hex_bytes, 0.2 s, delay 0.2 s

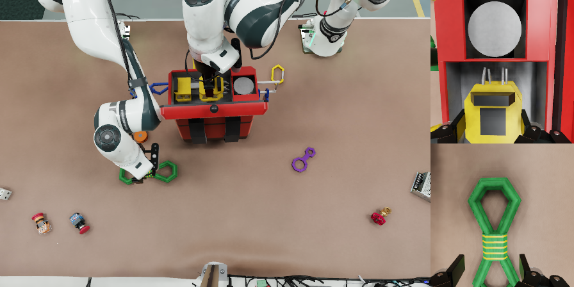R -292 960 239, 0 100 1, 5 1 -100, 74. L -30 721 456, 1 100 1, 4 1 -100, 70. Camera 1039, -2 94 33, 100 2 0

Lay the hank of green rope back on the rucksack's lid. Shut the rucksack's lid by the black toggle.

8008008008008008002D48068078137E58007FA16A
